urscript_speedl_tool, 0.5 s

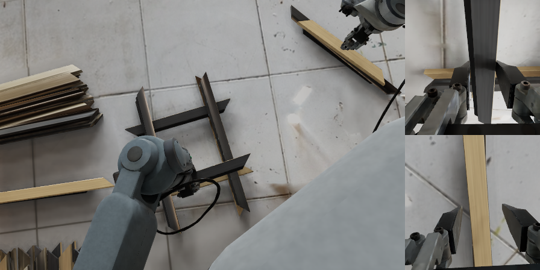R 347 1105 499, -13 99 11, 65 0 76, 46. L -16 1098 170, 25 97 8, -29 0 96, 26. Camera 1188, 0 97 24, 100 0 0

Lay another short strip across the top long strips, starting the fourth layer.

speedl(in_tool([-0.002, -0.001, 0.016, 0.00, 0.00, -0.03]), a=5) # right
rq_move(139) # right
speedl(in_tool([0.002, 0.000, 0.012, 0.00, 0.00, 0.00]), a=5) # left
rq_move(254) # left
